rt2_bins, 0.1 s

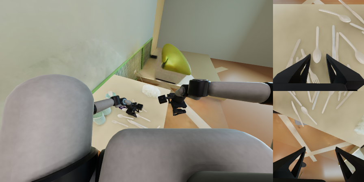R 343 -175 229, -2 1 -100, 100 1 -2, 90. L 398 52 44, -23 -52 -82, -92 39 0, 46. Base. Camera 62 61 682, 69 -1 -72, 0 -100 1

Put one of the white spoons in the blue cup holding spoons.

0 128 128 128 128 128 128 1 129 127 129 127 128 128 122 128 128 128
